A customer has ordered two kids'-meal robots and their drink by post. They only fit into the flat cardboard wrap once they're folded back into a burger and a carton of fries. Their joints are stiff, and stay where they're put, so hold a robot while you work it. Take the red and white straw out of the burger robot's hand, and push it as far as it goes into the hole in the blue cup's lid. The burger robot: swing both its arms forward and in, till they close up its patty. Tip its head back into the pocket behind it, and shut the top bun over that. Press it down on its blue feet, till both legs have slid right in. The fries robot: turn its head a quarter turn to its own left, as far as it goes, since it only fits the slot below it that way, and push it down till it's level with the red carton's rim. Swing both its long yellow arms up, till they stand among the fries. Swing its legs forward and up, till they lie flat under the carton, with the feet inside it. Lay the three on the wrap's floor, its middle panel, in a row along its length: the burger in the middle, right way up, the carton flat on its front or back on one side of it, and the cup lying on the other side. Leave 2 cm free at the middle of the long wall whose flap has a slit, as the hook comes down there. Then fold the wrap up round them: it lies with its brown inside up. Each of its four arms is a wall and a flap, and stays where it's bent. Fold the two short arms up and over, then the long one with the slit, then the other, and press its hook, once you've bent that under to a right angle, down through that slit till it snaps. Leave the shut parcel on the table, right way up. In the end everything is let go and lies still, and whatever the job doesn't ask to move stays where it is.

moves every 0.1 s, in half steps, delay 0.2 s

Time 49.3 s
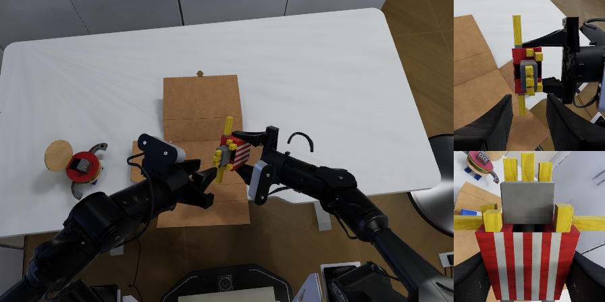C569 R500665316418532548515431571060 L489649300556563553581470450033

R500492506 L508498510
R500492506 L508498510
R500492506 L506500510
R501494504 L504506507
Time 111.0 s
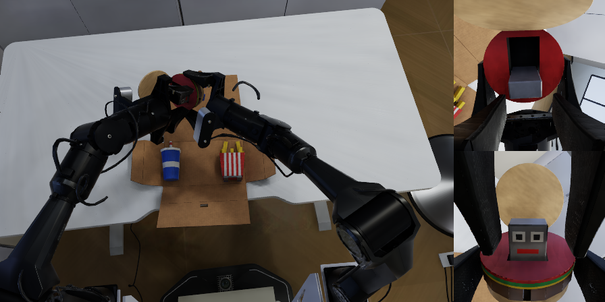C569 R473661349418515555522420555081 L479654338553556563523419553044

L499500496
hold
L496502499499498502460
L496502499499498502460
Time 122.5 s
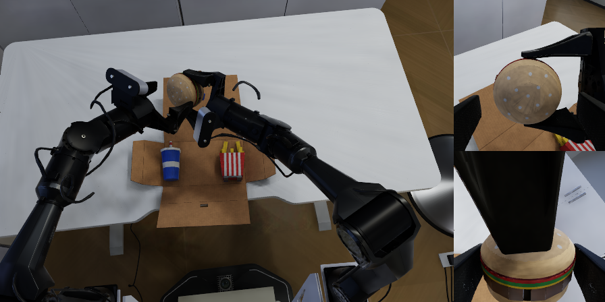C569 R473661349418515555522420555081 L470654342556547568581486443093

hold
hold
L516516517
L532530536
L536538543
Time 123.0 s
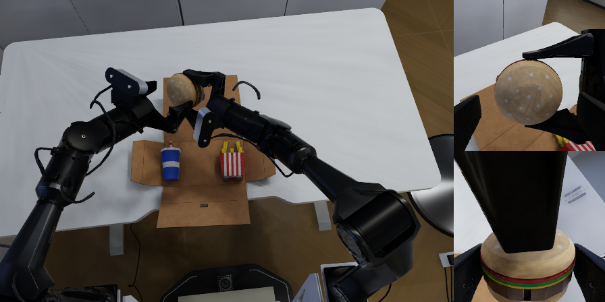C569 R473661349418515555522420555081 L470653343556546569581486444093

L536538543
L526522528
L517510515
L511502507
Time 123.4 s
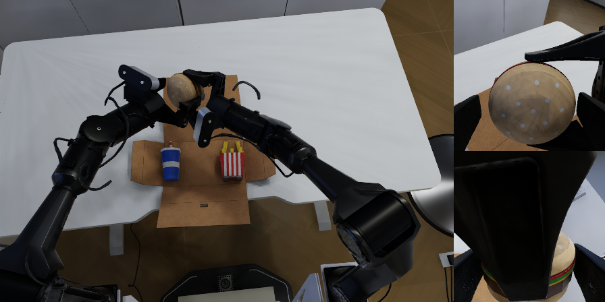C569 R473661349418515555522420555081 L474659349556546569582485444093

L507502506
L507502504500504500460
L507504504500504500460
L505504504500502500460
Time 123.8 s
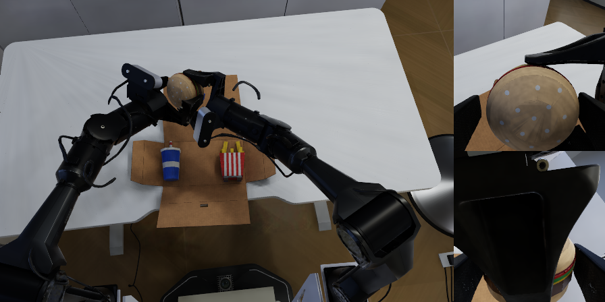C569 R473661349418515555522420555081 L475659349556546569581485444082

L503504503500502500460
L501504502500502500460
R499500498500498500517 L501504502
R499498498500498500517
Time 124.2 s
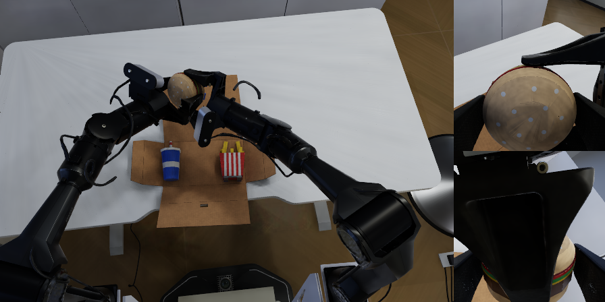C569 R474661349418515556522420555081 L476659349557546569581485443082

R499498498500498500514
L501492498
R501506498 L499490496
R500506500 L499490496
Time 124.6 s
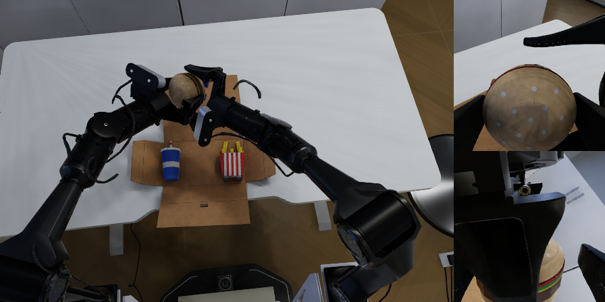C569 R474660349418514555523419555097 L476661350557547568581485443082

R525502484 L499490496
R549498466 L499492498
R548500470 L499492498
R555504467 L499492498
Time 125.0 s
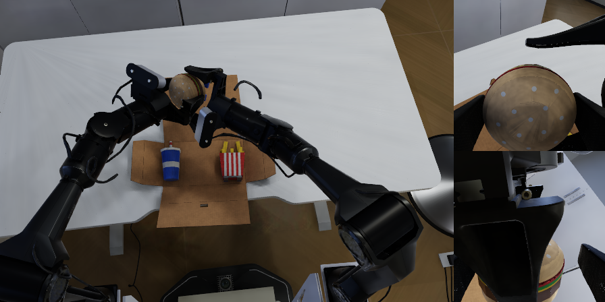C569 R476659346417514554522419555097 L476661350557547568580485443082

R564506464 L501494498
R552508469
R543518481488512499460
R538528492478524498460
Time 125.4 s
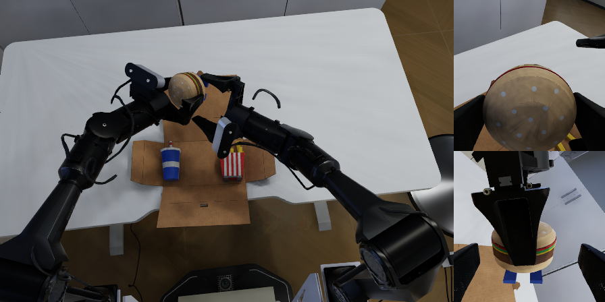C569 R485657341417514554522419554097 L476660349557546568580485442082

R538536498472530496471 L489504472496504505490
R537540502470530496490 L478506444495508511490
R535538501472528496500 L467508425491510516490
R527532501478520496500 L478510442492508512490
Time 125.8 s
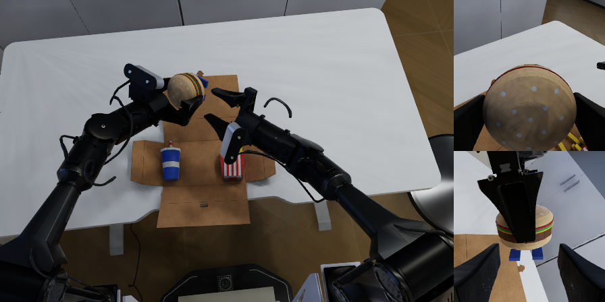C569 R490659339424519562529424559054 L474660346557547568580487442082

R525532499478520498500 L477512442492508514490
R528534497476522498500 L472514436491510516490
R532538496474524497500 L465516424491512518490
R534540497470526496500 L467520416490514522490
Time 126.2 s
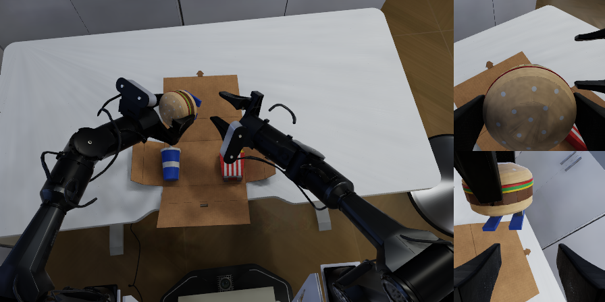C569 R493661339431526567535430562054 L470660335557554562577491437082

R536542495468526495500 L469524415487516523490
R533540494470522496500 L473524426488514522490
R537540494467524499500 L474532427486516527490
R539540492463528500500 L477538425485520531490
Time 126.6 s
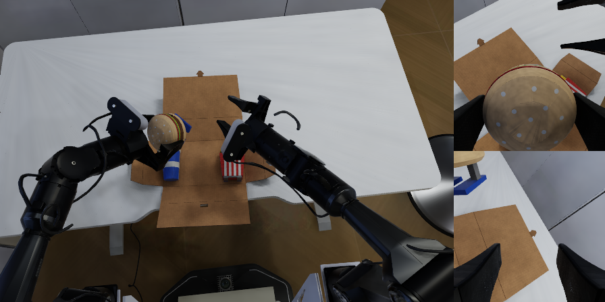C569 R498664338440536571543439567054 L466661321556563554572496430082

R541542493461530500500 L485546434482524536490
R542540491459528499500 L494552446481524538490
R539536492458528503500 L510556472481526538490
R539536488458526503500 L521554493484526537490
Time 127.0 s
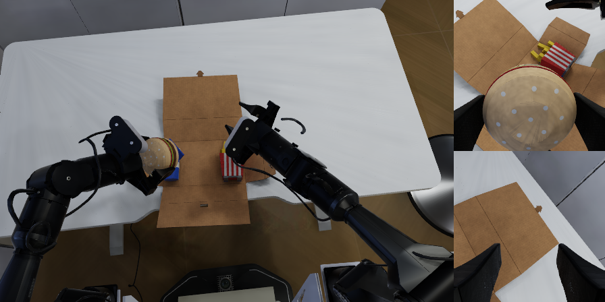C569 R504669337451548572554452569054 L463667310549577541562502422082

R535536487458524503500 L534560520484524535490
R537534487458524503500 L542566536484524535490
R527526491468516502500 L530550533489516526490
R525526490470516504500 L533546540490514522490
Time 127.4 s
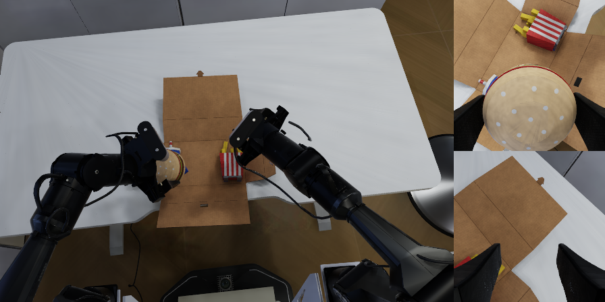C569 R509673335458562567565469569054 L468675310538588528549506413082

R523526492472514503500 L538546550490512522490
R525526492470514502500 L543548553490514522490
R525528490470514502500 L544550558490514522490
R524532490468514502500 L546550558492514523490
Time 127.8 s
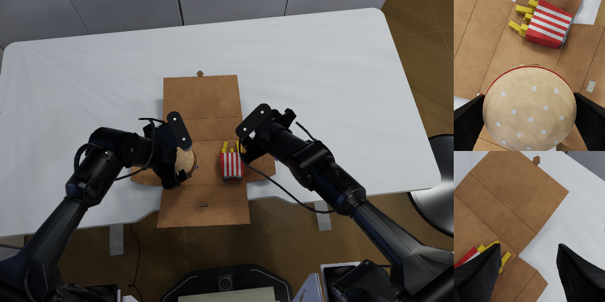C569 R512674334462569562572481566054 L474681317530593520541507409082

R522534489468514504500 L548552561492514523490
R515530492475510501500 L532540542493510517490
R520534489470512504500 L515526521495504511490
R524536488463516506500 L503516505496502505490
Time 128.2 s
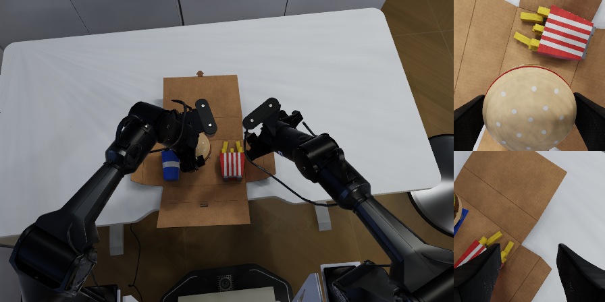C569 R515676333464575555578491563054 L481688327522597515533507406082

R529540485456518509500 L499512502
R529540483454520510500 L501512502
R528540481453518512500 L501512502
R526538480453518514500 L501510502
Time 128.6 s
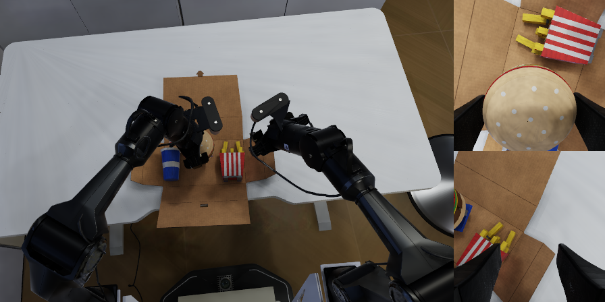C569 R519678333465581547583504555054 L481688327521597514532506406082

R524536480453518514500 L500506500
R522534479452516516500
R522532479454516518500
R520530479455516519500
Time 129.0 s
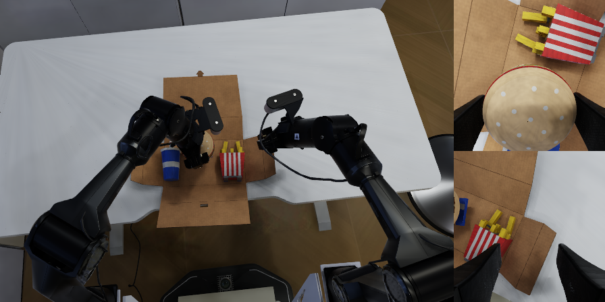C569 R524682331463587533588521542054 L481690327520597513532506405082

R511524482467510514500
R509522484469508514500
R509520484469508514500
R509520484469508516500
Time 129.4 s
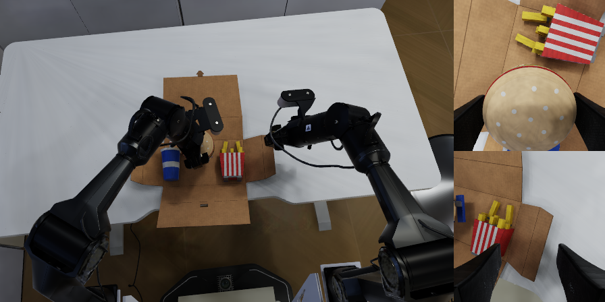C569 R528685330457588520589537528054 L481690327520597513532506405082

R509520482469508516500
R507520481469508516500
R507518481469508516500
R504516485475504514500
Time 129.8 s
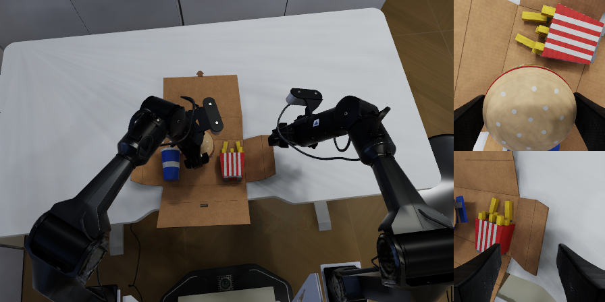C569 R530686329453587513588545517054 L481690327520597513532506405082

R499512487483502510500
R497508489488498505500
R495508488491496504500
R495508488491498504500
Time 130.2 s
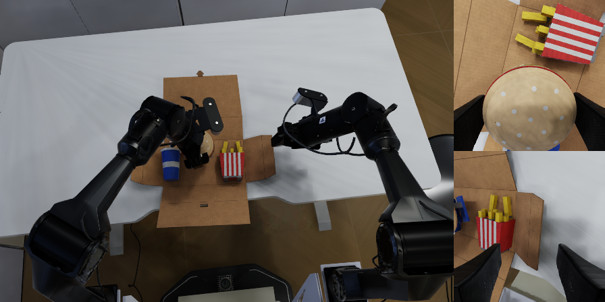C569 R531688328449585508586551510054 L481690327520597513532506405082

R497508489491498504500
R496508491493498502500
R498504493
R499502498
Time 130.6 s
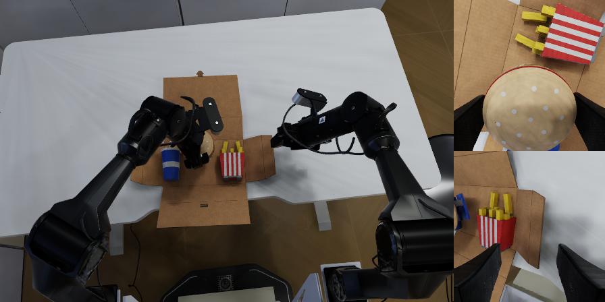C569 R531688328448585505585552509054 L481690327520597513532506405082

hold
hold
hold
hold
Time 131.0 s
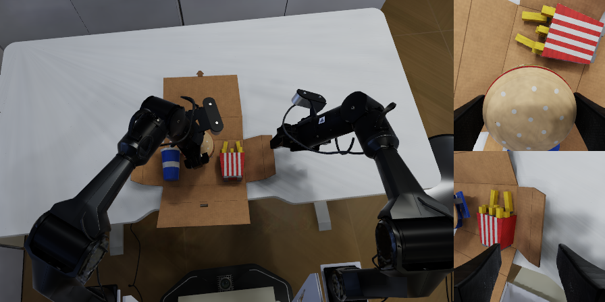C569 R530688327448585504585552508054 L481690327520597513532506405082

L501526498492500506490
L502552499484500512490
L502546499487498511490
L501544498490498508490
L500538500495498505490
L500538500
